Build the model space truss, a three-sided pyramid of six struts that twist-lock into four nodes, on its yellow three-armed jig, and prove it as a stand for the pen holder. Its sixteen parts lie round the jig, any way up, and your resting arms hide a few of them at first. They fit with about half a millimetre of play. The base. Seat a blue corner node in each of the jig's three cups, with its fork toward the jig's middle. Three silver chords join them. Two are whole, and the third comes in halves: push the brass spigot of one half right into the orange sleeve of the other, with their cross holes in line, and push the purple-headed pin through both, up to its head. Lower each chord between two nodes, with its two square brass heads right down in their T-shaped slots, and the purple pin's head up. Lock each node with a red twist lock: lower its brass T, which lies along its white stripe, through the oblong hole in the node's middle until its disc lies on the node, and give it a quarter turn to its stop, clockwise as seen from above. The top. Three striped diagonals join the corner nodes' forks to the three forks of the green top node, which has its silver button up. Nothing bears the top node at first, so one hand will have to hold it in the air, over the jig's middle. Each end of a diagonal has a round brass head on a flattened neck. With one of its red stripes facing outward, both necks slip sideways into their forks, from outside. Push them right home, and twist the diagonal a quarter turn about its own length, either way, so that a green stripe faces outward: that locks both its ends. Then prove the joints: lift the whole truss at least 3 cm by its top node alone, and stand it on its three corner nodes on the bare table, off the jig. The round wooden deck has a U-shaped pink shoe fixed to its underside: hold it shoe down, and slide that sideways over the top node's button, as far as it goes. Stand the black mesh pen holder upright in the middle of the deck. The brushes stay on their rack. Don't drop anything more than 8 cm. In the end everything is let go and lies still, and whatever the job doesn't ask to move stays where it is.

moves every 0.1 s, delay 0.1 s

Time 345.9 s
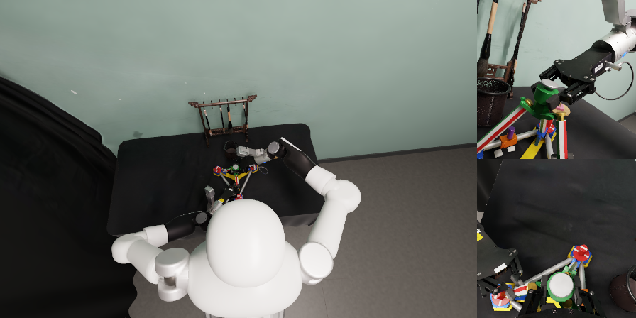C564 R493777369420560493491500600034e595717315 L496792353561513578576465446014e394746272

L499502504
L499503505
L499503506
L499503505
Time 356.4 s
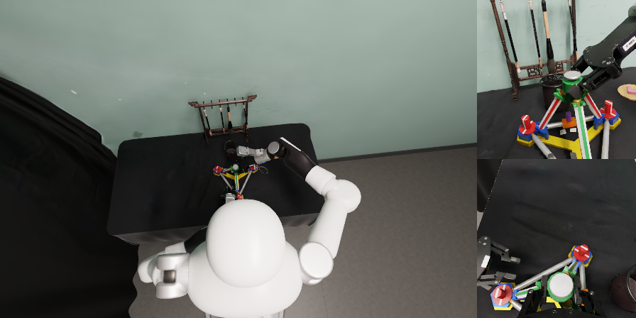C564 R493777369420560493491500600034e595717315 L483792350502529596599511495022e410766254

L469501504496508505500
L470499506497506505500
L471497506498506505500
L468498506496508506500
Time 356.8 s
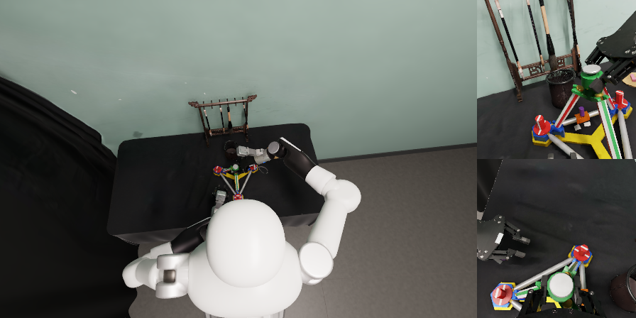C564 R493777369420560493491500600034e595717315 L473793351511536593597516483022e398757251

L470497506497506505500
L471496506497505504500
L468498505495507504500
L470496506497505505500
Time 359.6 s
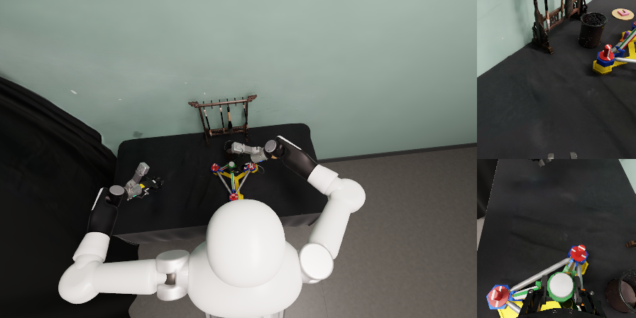C564 R484766367421561503504500600034e596714315 L389783356547571553574501433022e375710247

R470494490500506502490 L488493506
R465495490500509501490 L498497503
R473495491501505501490
R473494491501505502490e490514503
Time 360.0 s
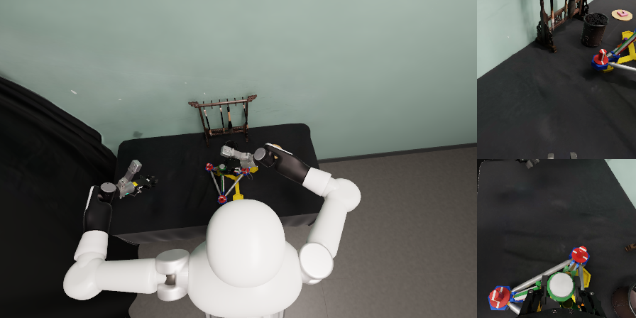C564 R474766363422561510513501599034e593717316 L387782357547571553574500433022e375712249

R467494493501509502490e485518504
R471494489500505502490
R471494490500505502490
R467494492501509502490
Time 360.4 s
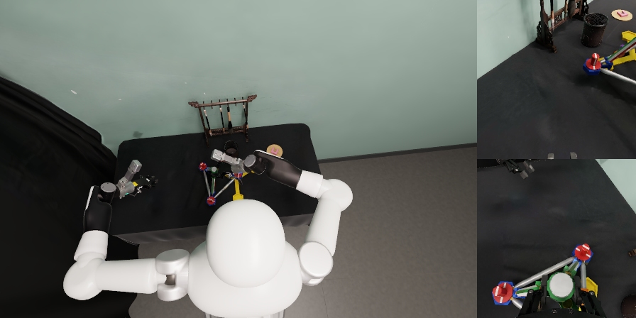C564 R463767361424561522528500596034e587723317 L387782357547571553574501433022e375712249

R472495491501506502490
R471494490500505502490
R468495492500508501490
R472495490500505502490
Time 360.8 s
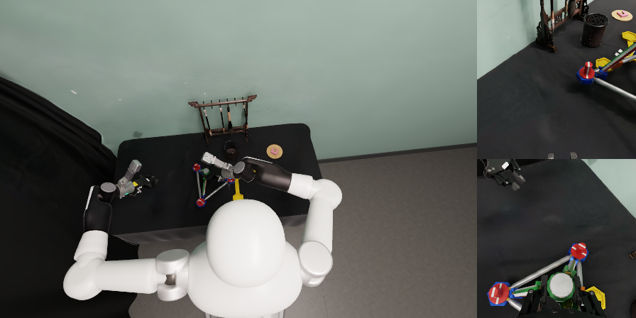C564 R453767358427561530537500593034e580727319 L387782357547571553574500433022e375712249

R479501492501503502490
R484506497501504501490
R486509496500503501490
R492504499e492511497
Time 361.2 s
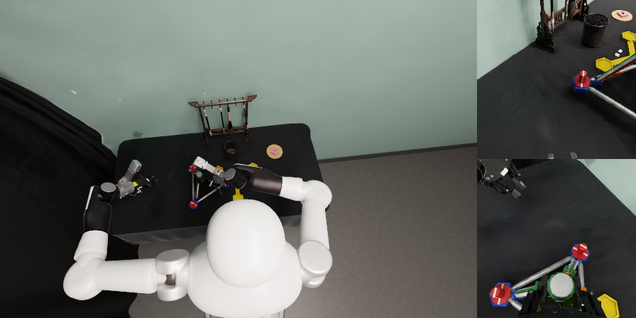C564 R447771356428561533542500591034e573731319 L387782357547570553574500433022e375712249

R495503500e497509497
R497503502
R498503502
R498503501
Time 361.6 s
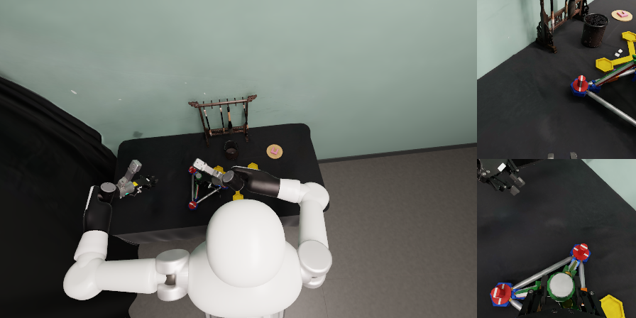C564 R447774356428561533542500591034e572734318 L387782357547570553574501433022e375712249

R498503501
R498503502
R498503501
R498500501
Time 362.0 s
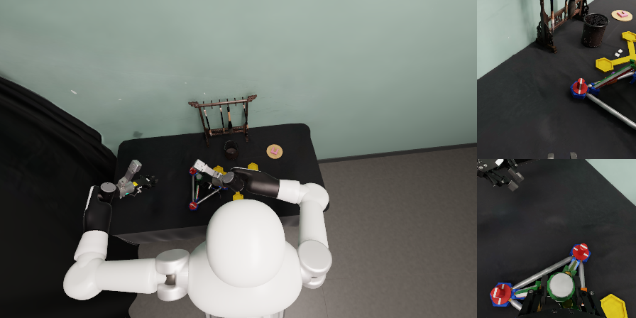C564 R447777356428561533542500591034e572735317 L387782357547570553574501433022e375712249

R498497501
R497496502
R498495502
R498496501
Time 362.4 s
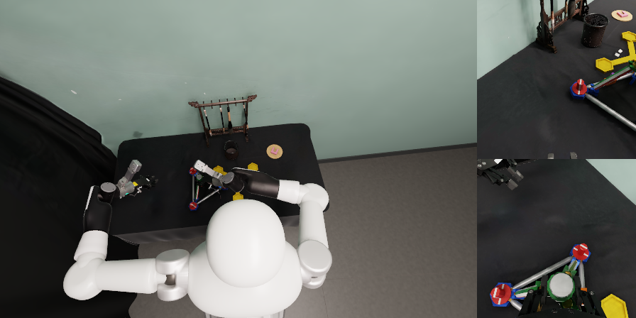C564 R446777356428561533542500591034e572735317 L387782357547570553574501433022e375712249

R498497500
R499497500
R499498500
hold
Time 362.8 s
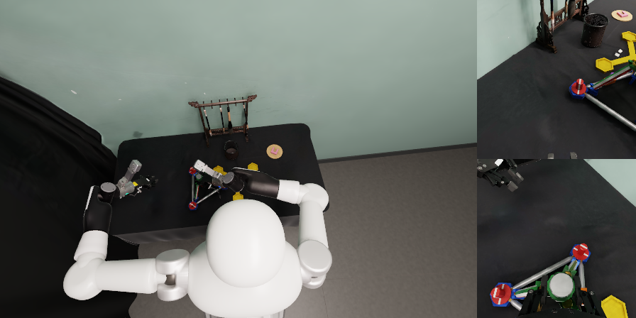C564 R446776356428560534542500591034e572735317 L387782357547570553574501433022e375712249

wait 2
R500501500
R500503500
R500506500
R501508499
R501509500
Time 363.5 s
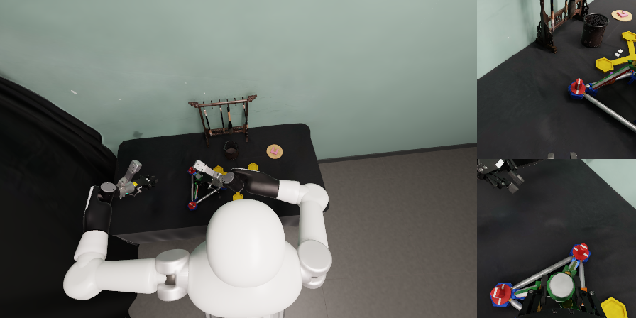C564 R446777356427560534542500591034e572736317 L387782357547570553574501433022e375712249

R501509500
R501507500
R501505499
R501504500
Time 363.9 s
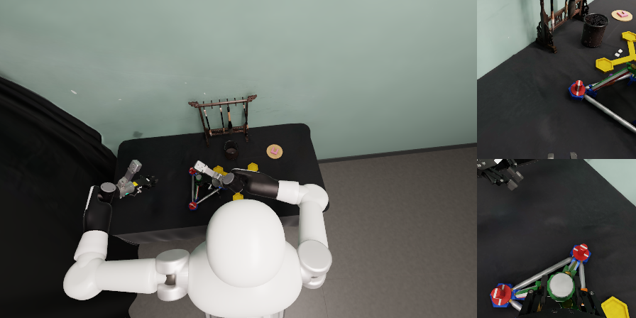C564 R446778356427560534542500591034e572736317 L387782357547570553574501433022e375712249

R501503500
R501503500
R501503500
R501503500
R501502500
R501502499
R501502500
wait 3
R501501500500500500521
R501501500500500500521
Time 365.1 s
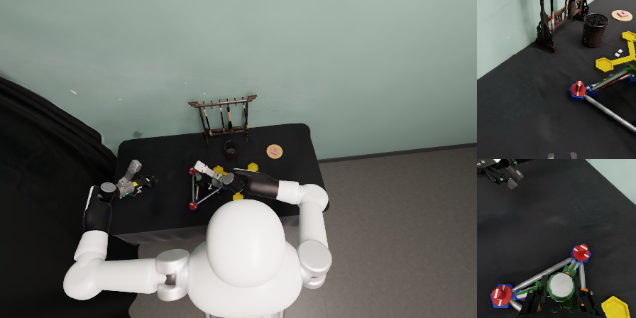C564 R446779356427560534542500591035e572736317 L387782357547570553574501433022e375712249

R501501500500500500517
hold
hold
hold
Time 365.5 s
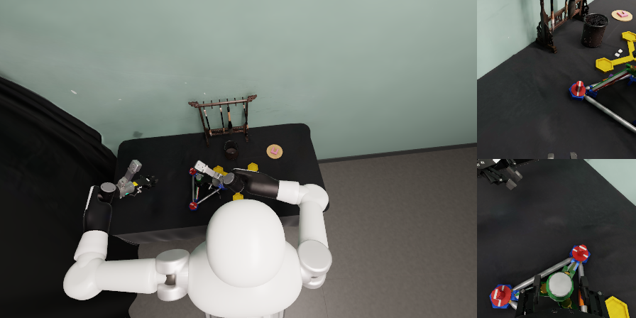C564 R447778355427560533542501591053e574736317 L387782357547570553574501433022e375712249

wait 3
R511485495
R522469490
R529477503500507500500
R532495514499513500500
R530507513497512499500
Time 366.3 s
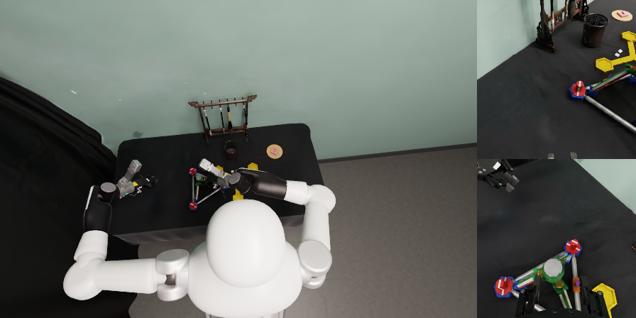C564 R457772357431560540550501586053e580736315 L387782357547570553574501433022e375712249

R529509514497512499500
R530509516498513499500
R528510515497512500500
R528510515497513500500e509513489
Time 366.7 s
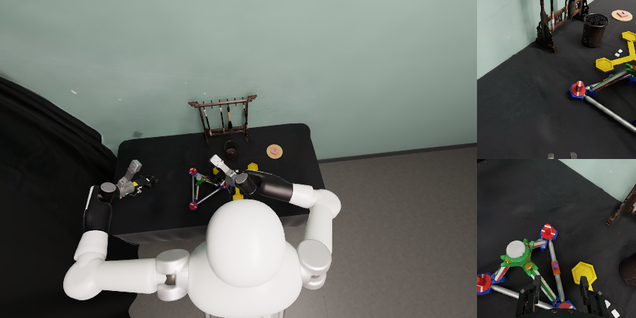C564 R470776364441563550567503574053e586740311 L387782357547570553574501433022e375712249

R531511516498514499500e508513489
R528511513497512499500
R529510515497513500500
R530510517497514500500
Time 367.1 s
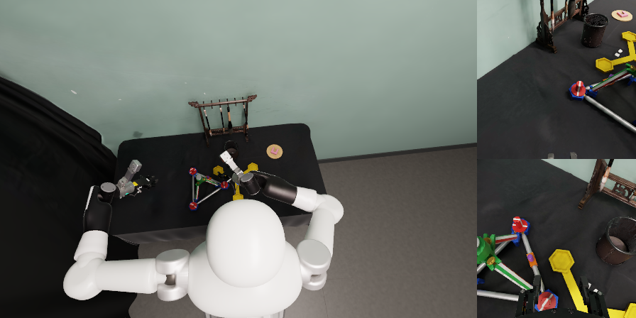C564 R482780371452566558580505560053e589743308 L387782357547570553574501433022e375712249

R529511515497512499500
R529511516498513499500
R532512517498514499500
R530512515497513499500
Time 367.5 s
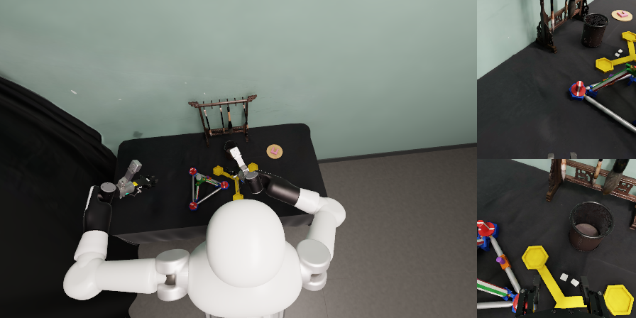C564 R492784376463568563588505546053e591744306 L387782357547570553574501433022e375712249

R530511516497513499500
R531511517497514499500
R531511517497513499500
R530511516497513499500e499507495
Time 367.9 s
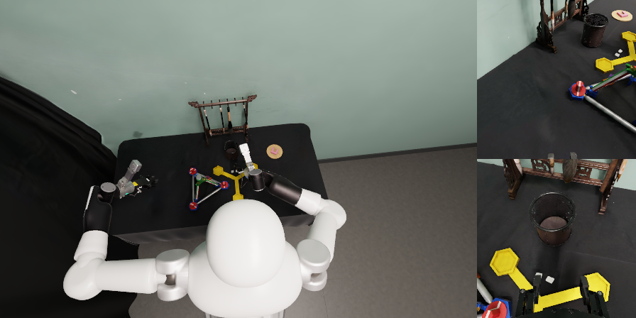C564 R506788384478571567596505527053e592746304 L387782357547570553574501433022e375712249

R532511517498514499500e497508496
R528512515497513500500
R529511515497513500500
R530511516498514499500
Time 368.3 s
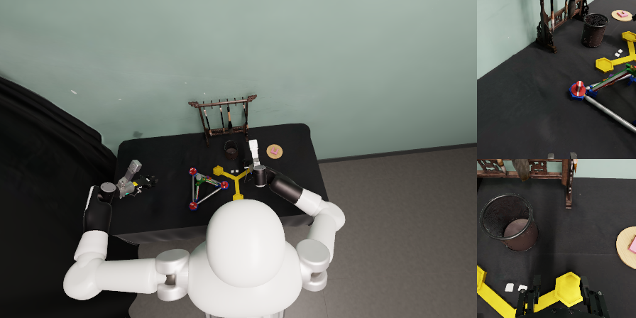C564 R517792390489573567599505510053e591748303 L387782357547570553574501433022e375712249

R529511515498513499500
R528511515497513500500
R531511516497514499500
R529510515497513499500
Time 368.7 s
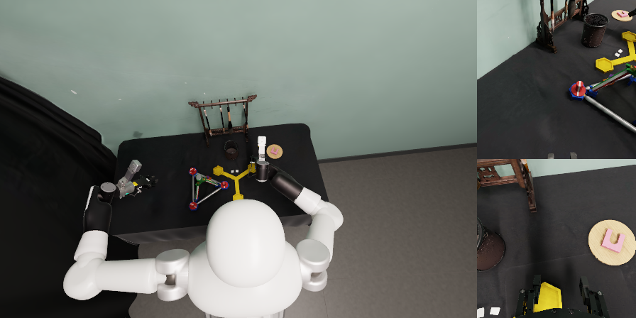C564 R529797397504575565599503490053e589748304 L387782357547570553574501433022e375712249

R528509516497513500500
R529508516498514499500
R527508515498512499500
R515505509499507500500
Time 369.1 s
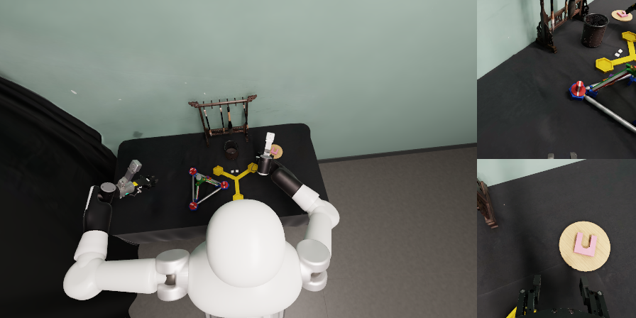C564 R541801403517578561596502472053e586748306 L387782357547570553574501433022e375712249

R513503508499506500500
R513504508499507500500
R514503508499507500500
R511503506499505500500e497493506
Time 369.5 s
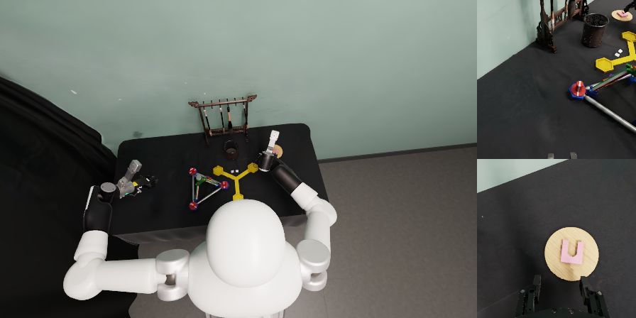C564 R546803406521578558593501465053e584747307 L387782357547570553574501433022e375712249

R509502505499504500500e498492506
R509501505499503499500
R507501505500503499500
R505501504500503500500
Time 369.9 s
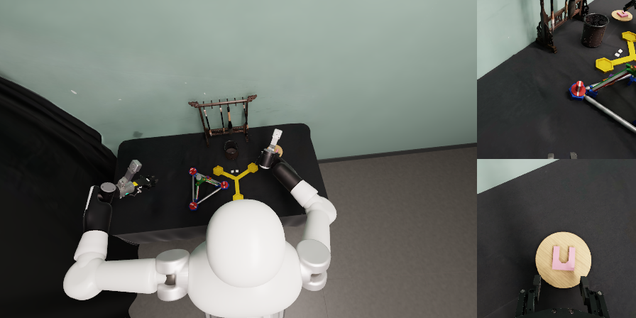C564 R549804408525579557592500460053e583746308 L387782357547570553574501433022e375712249

R506502504499503500500
R506501503499503500500
R502500502
hold
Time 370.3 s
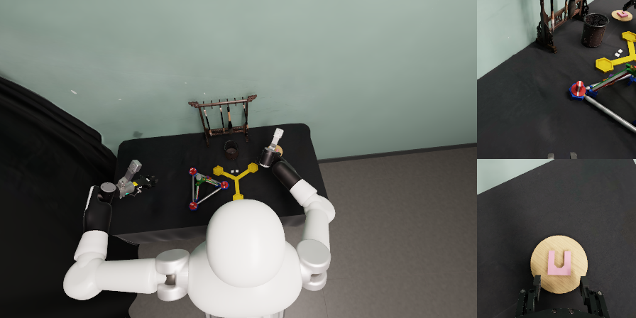C564 R551804409526579555590500457053e582745309 L387782357547570553574501433022e375712249

hold
hold
R503507506
R505514511
R506515510
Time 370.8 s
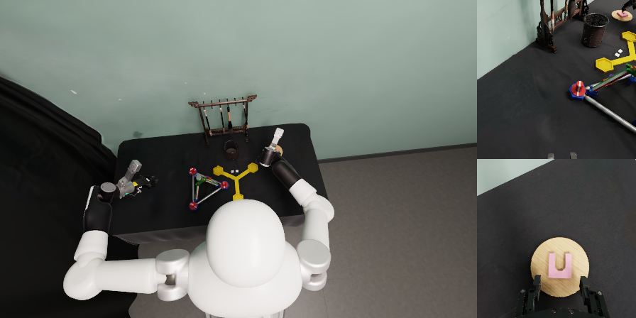C564 R552807411526579555590500457053e580745310 L387782357547570553574501433022e375712249

R504510506
R503508505
R502508506
R502507505
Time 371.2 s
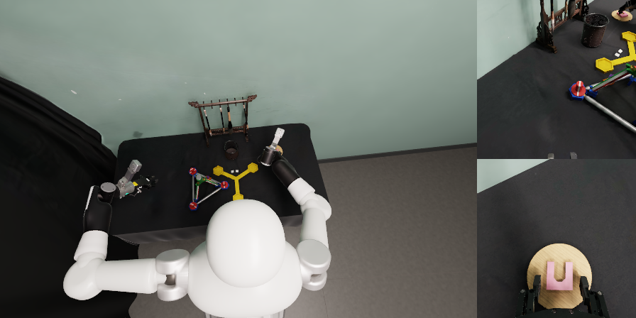C564 R553811414526579555590500457053e578745311 L387782357547570553574501433022e375712249

R502506504
R502506504
R502506504
R502505504
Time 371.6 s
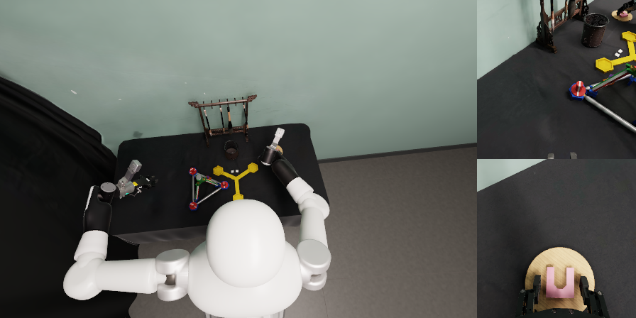C564 R554814416526579555590500457053e576745311 L387782357547570553574501433022e375712249

R501503502
hold
hold
hold
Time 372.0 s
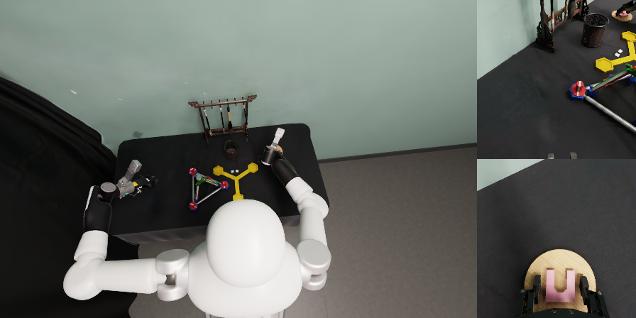C564 R554814416527579555590500457053e575745312 L387782357547570553574501433022e375711248

hold
R500500500500500500460 L514496501503498497500
R500500500500500500460 L527491502506496495500
R500500500500500500460 L533493497505497495500
R500500500500500500463 L533493496505496494500
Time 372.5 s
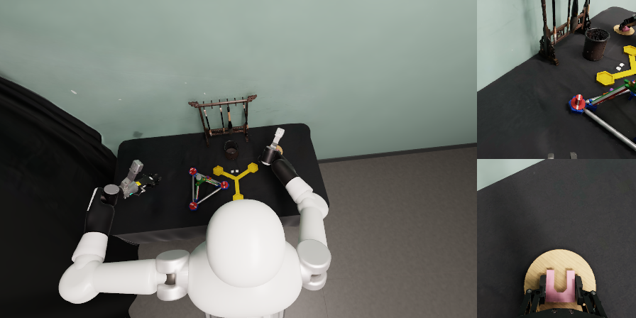C564 R554814416527579555590500457038e576744312 L397777359548561562578501438022e374706246

R498485499501500501463 L531494497505496495500
R495470498501499502463 L528496496504497496500
R496469499502499503490 L523496497503498496500
R487475495504499508490 L522496497504498496500
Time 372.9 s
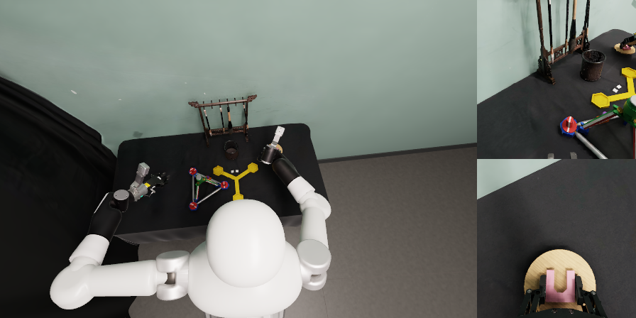C564 R552805415523579557591504458038e580745310 L407774359548553569582501442022e374701244

R477480489506499512490 L525494499505497495500
R480486488505499510490 L523496497503498496500
R480487487505498511490 L523495498503498496500
R475484486506498513490 L525493499505497495500
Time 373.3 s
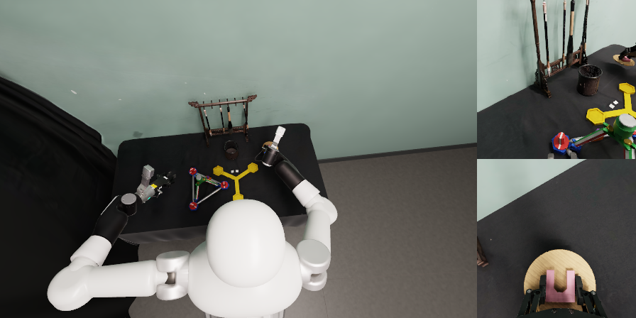C564 R542797411508577564589523461038e587747306 L416771360548545575584500446022e375700243

R480487488505498510490 L523496498504498496500
R479487488505498511490 L523497498503498496500
R475483487506498513490 L526493499504497495500
R479487488504498511490 L524495498503498496500
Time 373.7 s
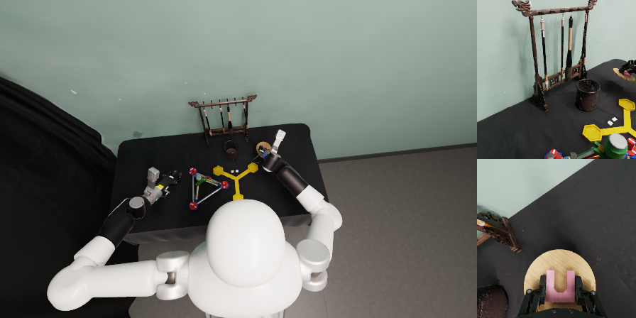C564 R534791406495572569585539465038e591749302 L424768361547538580586499450022e375700243

R479487488504498511490 L524495498504498496500
R476483487506498513490 L527493499505497495500
R479486487505498511490 L524496498503498495500
R480487487504499510490 L524495499504498495500
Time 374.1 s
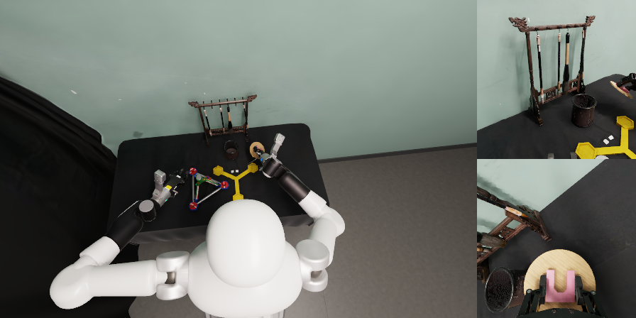C564 R525785402482566573579554471038e594752297 L433765361545530584588497453022e374704244

R476483486506499513490 L526493500505497495500
R478486488505498511490 L525495498504498495500
R480488487504498510490 L525495498504498495500
R476483487506498513490 L527495499504497495500
